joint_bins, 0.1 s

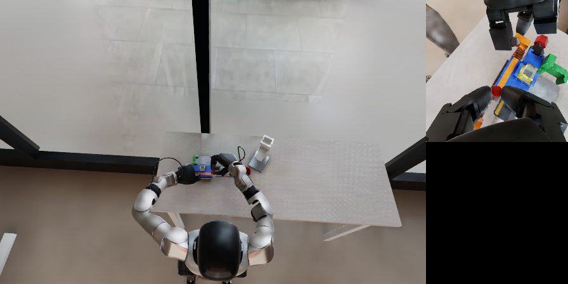R joints -53 -18 37 25 -19 18 23, 358 28 150, -27 52 -81, 83 55 7, 11, tips -10 74 126, -10 93 123, -47 42 59. L joints -56 60 -73 21 60 -27 37, 334 147 110, 39 3 -92, 8 -100 0, 15, tips 5 72 123, 6 94 129, 45 42 56. Camera -99 14 1254, 48 3 -88, 6 -100 1

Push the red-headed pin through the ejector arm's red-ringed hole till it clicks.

128 128 128 130 128 127 127 0 128 128 128 128 128 128 128 128 128 128 128 128 128 128 128 128 0 128 128 128 128 128 128 128 128 128
